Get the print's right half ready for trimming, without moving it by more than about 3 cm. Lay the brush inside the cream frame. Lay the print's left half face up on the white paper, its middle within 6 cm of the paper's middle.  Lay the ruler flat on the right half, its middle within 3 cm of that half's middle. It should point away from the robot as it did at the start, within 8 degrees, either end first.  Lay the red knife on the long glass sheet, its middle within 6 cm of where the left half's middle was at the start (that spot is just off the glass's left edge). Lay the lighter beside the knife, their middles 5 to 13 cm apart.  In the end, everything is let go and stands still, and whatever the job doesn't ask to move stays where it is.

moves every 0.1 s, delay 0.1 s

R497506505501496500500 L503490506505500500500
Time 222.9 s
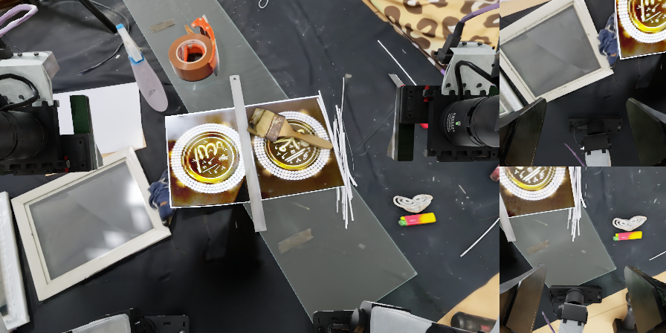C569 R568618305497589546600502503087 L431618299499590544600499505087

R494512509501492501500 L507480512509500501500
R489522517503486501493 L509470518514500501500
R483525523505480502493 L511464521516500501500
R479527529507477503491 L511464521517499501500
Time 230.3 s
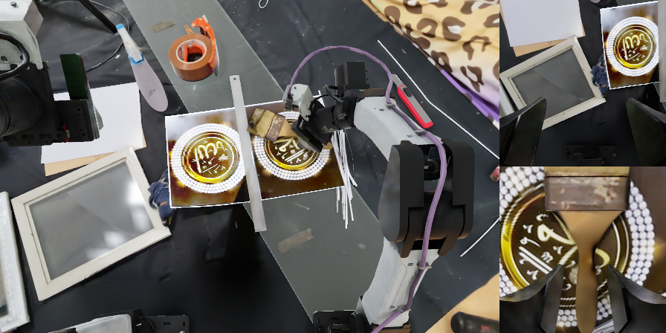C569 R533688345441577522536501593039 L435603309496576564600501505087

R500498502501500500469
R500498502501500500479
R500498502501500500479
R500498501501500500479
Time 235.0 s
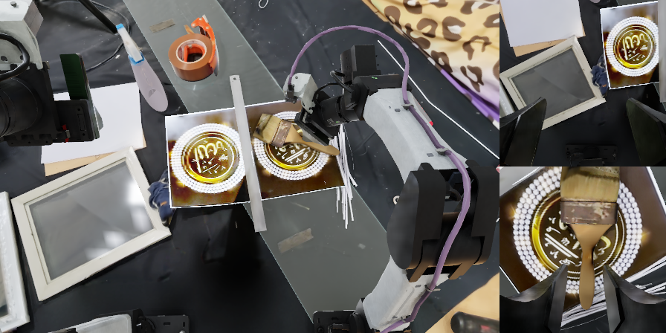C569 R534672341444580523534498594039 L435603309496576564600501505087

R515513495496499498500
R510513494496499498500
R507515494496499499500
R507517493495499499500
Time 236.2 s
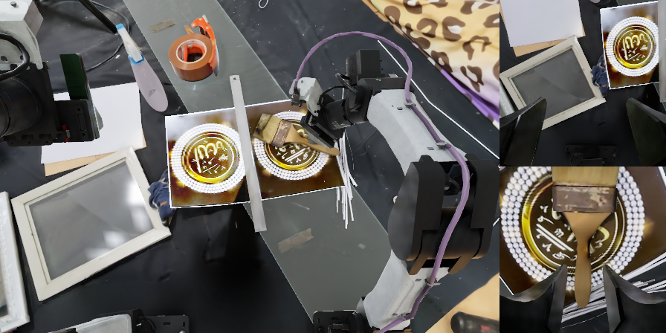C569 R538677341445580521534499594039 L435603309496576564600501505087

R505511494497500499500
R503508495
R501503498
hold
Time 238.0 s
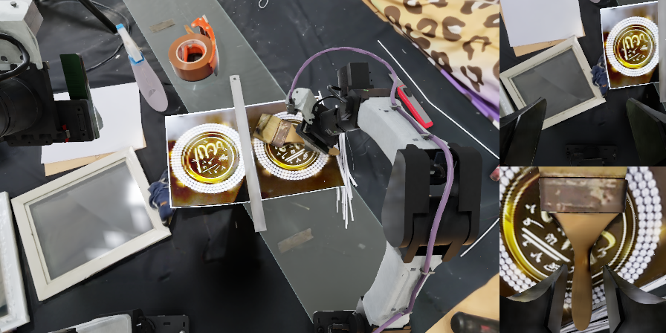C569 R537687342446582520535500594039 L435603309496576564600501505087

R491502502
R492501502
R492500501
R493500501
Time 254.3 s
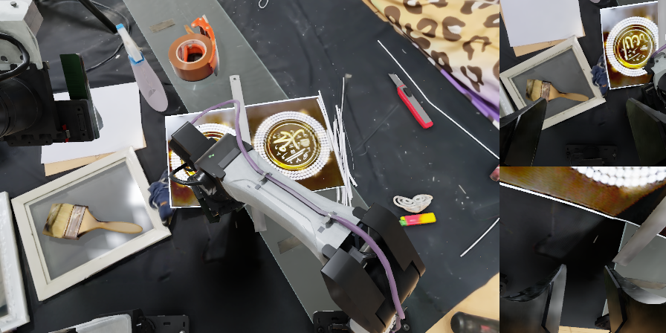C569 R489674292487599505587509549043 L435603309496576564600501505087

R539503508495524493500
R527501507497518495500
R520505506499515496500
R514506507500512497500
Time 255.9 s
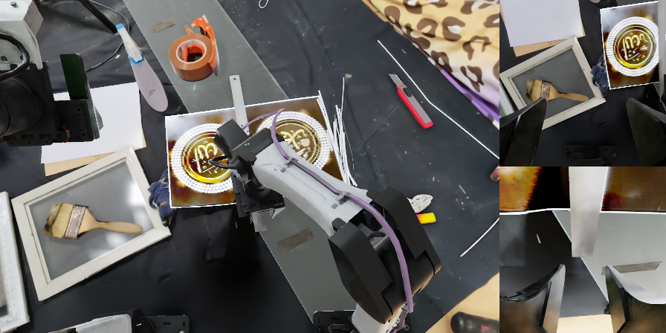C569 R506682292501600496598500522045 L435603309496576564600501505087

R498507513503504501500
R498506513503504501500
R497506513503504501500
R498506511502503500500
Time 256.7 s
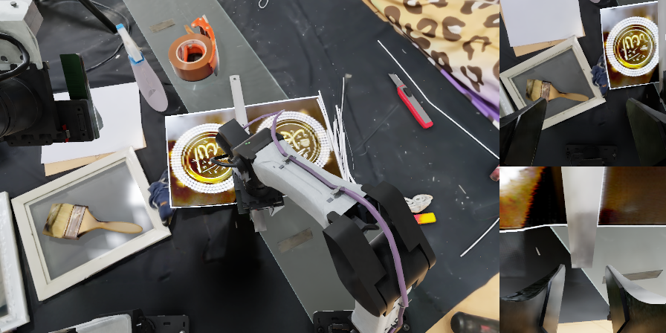C569 R506685294501600498598500518045 L435603309496576564600501505087

R498497504
R499499501
hold
hold
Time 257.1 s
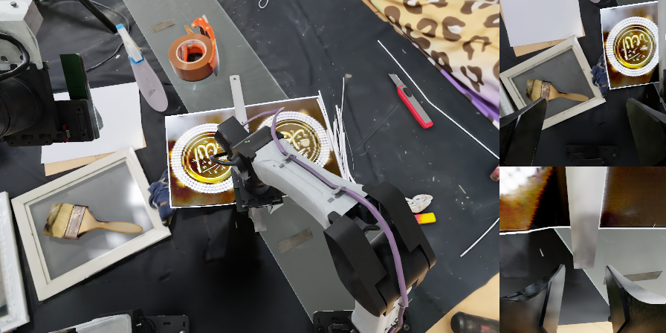C569 R506684295500600499598500518045 L435603309496576564600501505087

hold
R500505500
R500509500500501500500
R501513500
R501514499
R503515497
R504513495
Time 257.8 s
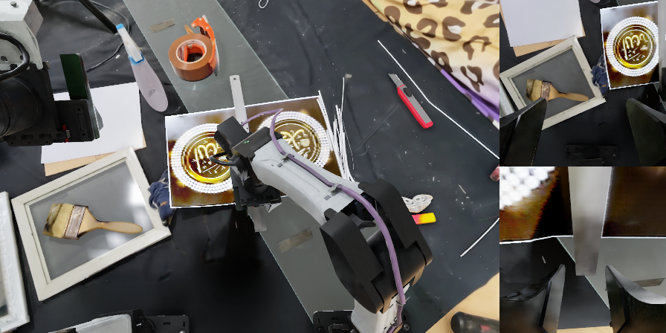C569 R505686297499600500598501518045 L435603309496576564600501505087

R504513494
R504513495
R504512494
R505512494
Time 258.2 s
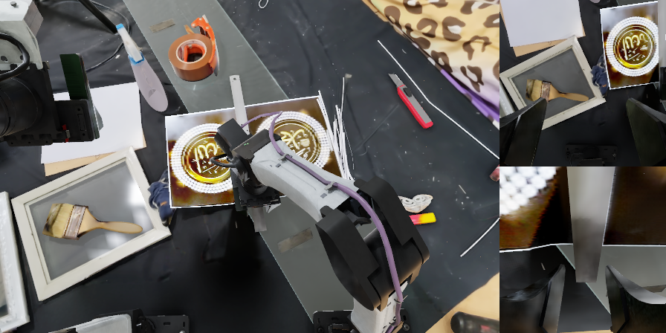C569 R504689297499600501598501517045 L435603309496576564600501505087

R505511493
R505510493
R505508493
R504507494
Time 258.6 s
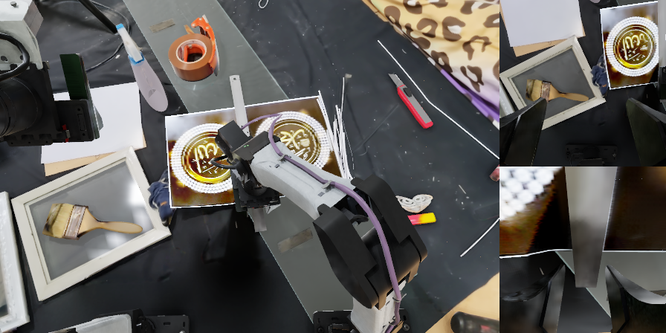C569 R505690297498600501598501517045 L435603309496576564600501505087

R504506494
R505506493
R504506493
R504506494
R504506494
R504506494498501499460
R504506494498501499460
R502506493498500500471
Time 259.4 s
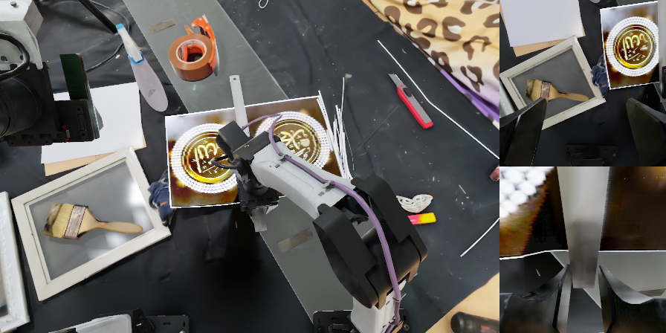C569 R506690297500600501599500517028 L435603309496576564600501505087

R501506492498500500474
R501506492498500500474
R501506492498500500474
R501506492
R501506492
R501506492
R501506492
R501506493
R501506493
R501506492
R501506492
R501499493
R501493493499500500490
R503482493501500501490
R504471494503500501490
R516466495503500501490
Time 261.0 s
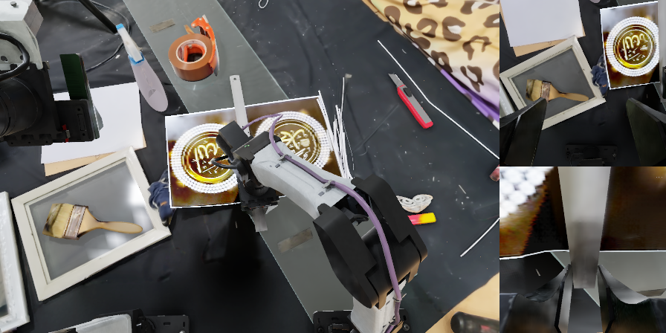C569 R506690297500600501599500517027 L435603309496576564600501505087

R528462498504500501490
R541469500503499501490
R548477500502497500490
R548485498501495499490
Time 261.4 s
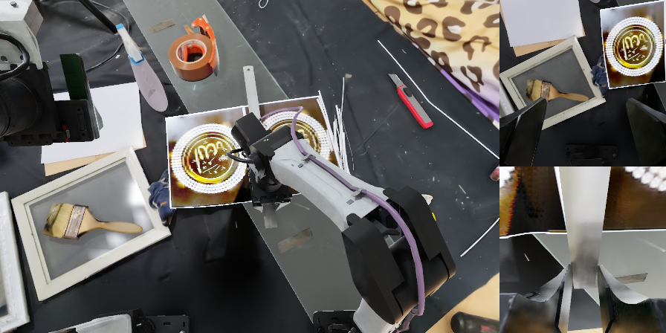C569 R513684298498600503599501513027 L435603309496576564600501505087

R546487498501493499490
R542490499502493500490
R537491500503493501490
R529492501503493501490
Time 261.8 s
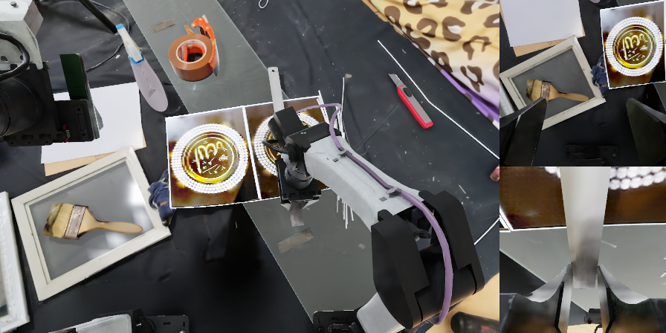C569 R529684299500600501599500511027 L435603309496576564600501505087

R517497503504492502490
R508501505506492502490
R503503505506493502490
R501501506506495502490
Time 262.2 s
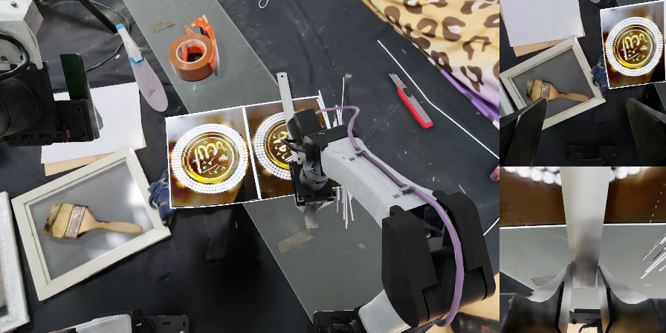C569 R535687298501600499599499514027 L435603309496576564600501505087

R499500508506496502490
R499501508505496502490
R499503506505496502490
R499504505504497502490
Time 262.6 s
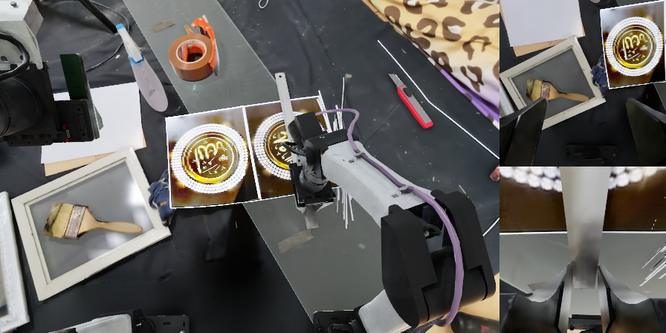C569 R535688298500600501599500515027 L435603309496576564600501505087

R499504504503497501490
R499503505503497501490
R499502505503497501490
R499501503502497501490
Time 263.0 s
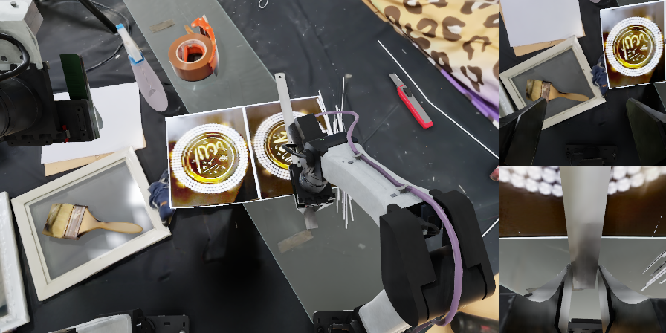C569 R536690298500600502599500515027 L435603309496576564600501505087

R499499503502497501490
R499499503502497501490
R499499503502497501490
R499499502502497501490
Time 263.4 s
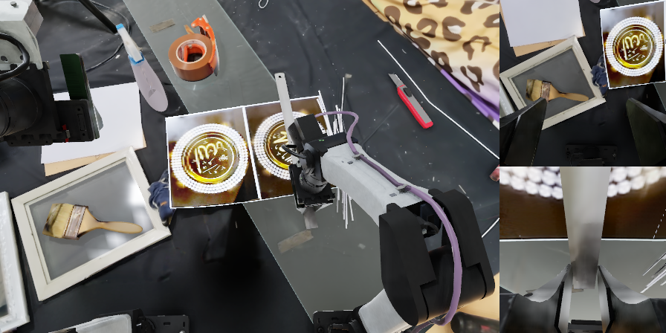C569 R535690299500600502599500515027 L435603309496576564600501505087

R499499502502497501518
R500498501501498501518
R499498501501498501516
hold
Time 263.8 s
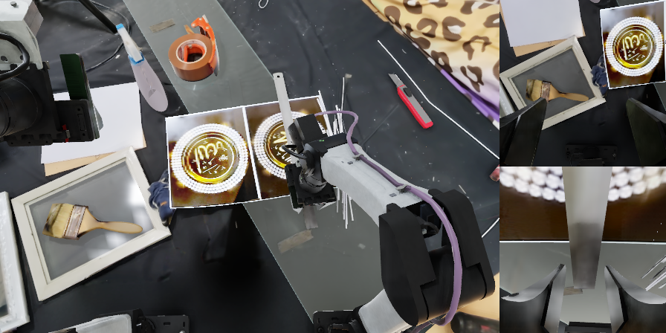C569 R535690299499600503598500518044 L435603309496576564600501505087

hold
hold
hold
hold
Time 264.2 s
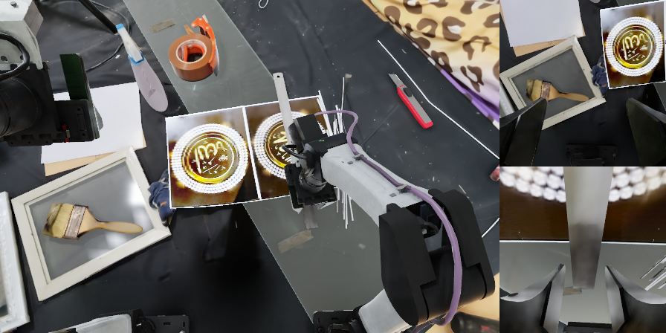C569 R535690299499600504598500518044 L435603309496576564600501505087

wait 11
R500495500 L504506498500501503500
R500491500 L507512496500503506500
R500480500 L511522493501506513492
R501470499 L512524493503508518492
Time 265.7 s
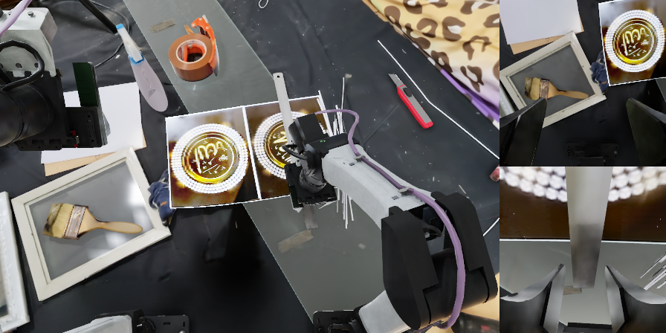C569 R535689300498600505598501519044 L438607307496578562600503502086

R503460501 L512526494505509523489
R505455502499500499500 L510526497507509525494
R517462506501499499500 L508527500508508526491
R527471509501498499500 L507527500508508526494
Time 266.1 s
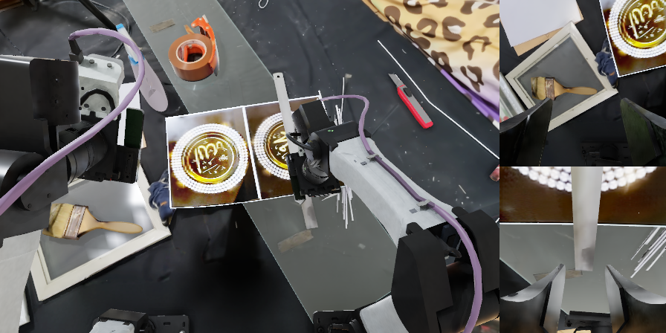C569 R535679303497600509598501518044 L446619302490578561597522488074

R535481514502496500500 L507526501508508526491
R536487519504495500500 L507525500508507526494
R535492523506493501500 L508525499509507526491
R533494526508492502500 L508525499509507526494
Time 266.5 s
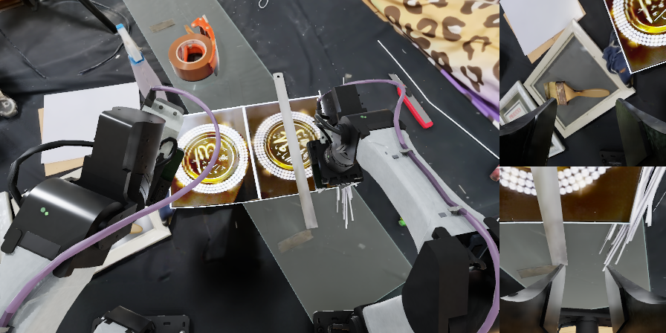C569 R547674307498599513599500517044 L452632299480574564586545475063

R532494532510491503500 L508525498509507526491
R531495536511491503500 L508525498508507526494
R530497539512491503500 L509525497508507526491
R530500540512491503500 L510527496508507526494
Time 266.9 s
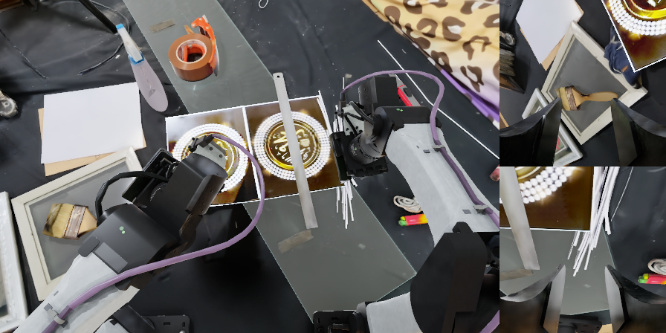C569 R559672313496598520598500521044 L458644296472567569568564465052

R531504539511491503500 L511529496507507526491
R531505540510491503500 L511531496506507527494
R532504541511491503500 L511530496507507526491
R532504542511491503500 L511531496507507525494
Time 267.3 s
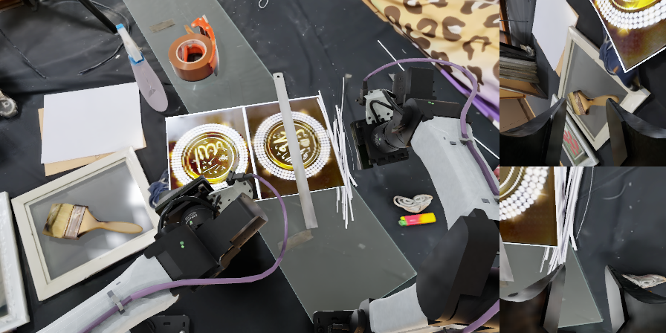C569 R570671322493596528597500525044 L464656293466558574545579458042

R532504541512492503505 L510531496507507524492
R532504541512492503505 L509532496507506523495
R532504541512492503500 L507533498507506520493
R532504542512491503500 L505535500507505518500
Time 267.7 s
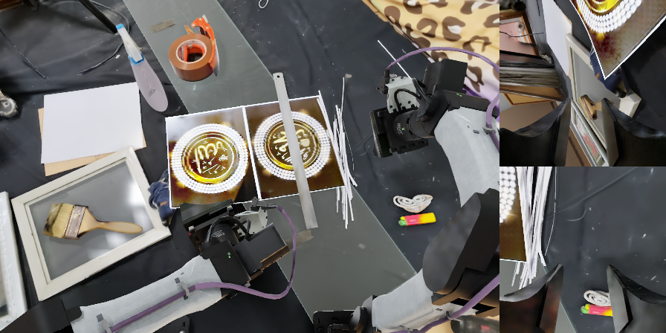C569 R581672331489593536596500528048 L470669291462550578521587455032

R532504542512491503500 L500530504507503512500
R532505541512491503500 L497524507506501508500
R532505541512492503500 L496511506506501505500
R533505540512492503500 L496502505505500504500
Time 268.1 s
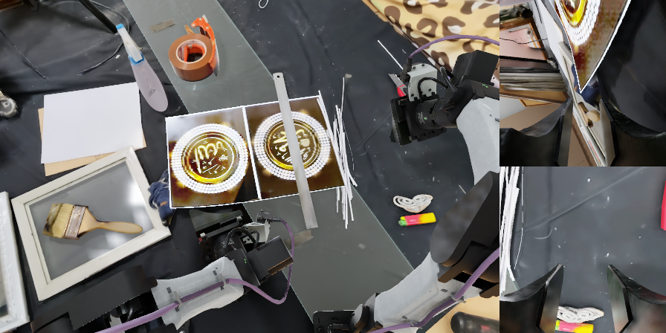C569 R592672341486588544595499533049 L472680291461545581512589456029

R533506540512492503500 L494498503504500506500
R533507539512492503500 L492497501503500507500
R532509539511492504500 L490498500502499508500
R529511536510492504500 L489498499502499509500
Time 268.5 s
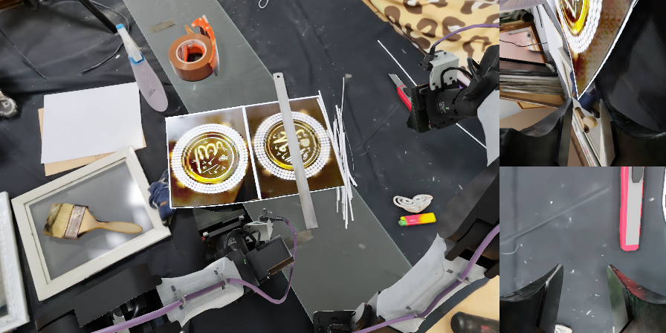C569 R603671351483583553593497536049 L473680292463543582514590459029

R519511527508493504500 L490498499501499508500
R512516520505494505500 L492498499500500506500
R509518517503494505500 L494498499500500504500
R510519518502494505500 L496499499
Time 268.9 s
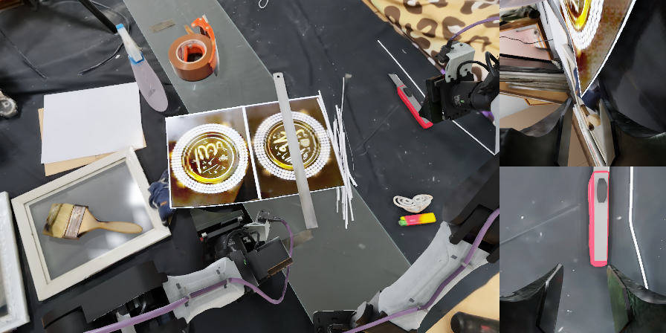C569 R611672358480579559592494539049 L471680292461540583509591460029

R508521514501495506500 L498499500
R504520508500496506500
R500521505499497506500
R497521504498497505500
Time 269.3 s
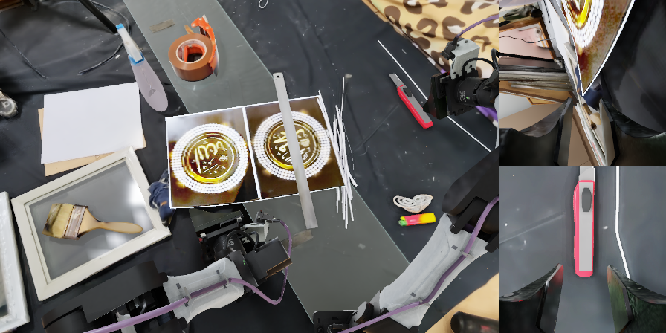C569 R615674362478577560591495541049 L471680292460539583507591460029

R497522505498497505500
R497524504497497505500
R496525504497497506500
R496523503497498506500
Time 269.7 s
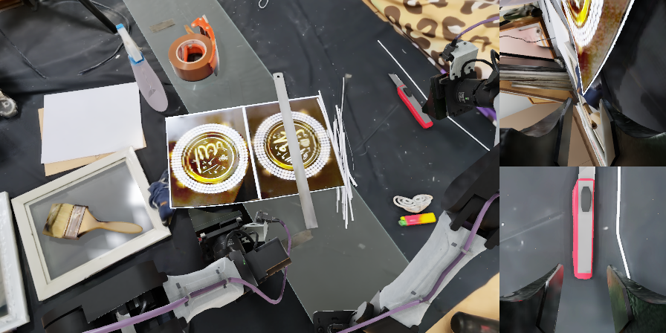C569 R616676363477577559591496541049 L470680292460539583507591460029

R496520502498498505500
R496517502498498505500
R496515502499498504500
R496515503499498504500
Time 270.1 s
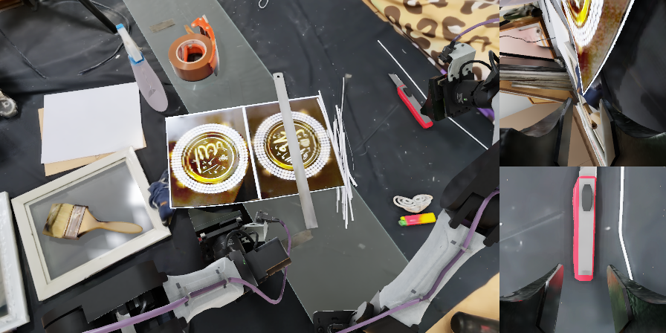C569 R616678363476578558591497542049 L470680292460539583507591460029

R496516502499498504500
R497514502499498504500
R497509501499499503500
R499502501
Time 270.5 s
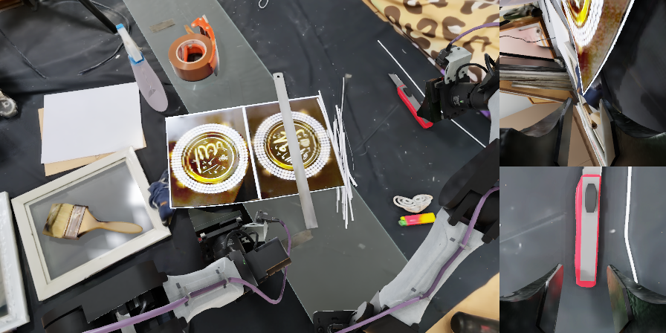C569 R615682363473578556590501543049 L470680292460539583507591460029

R500497501
R500497501
hold
hold
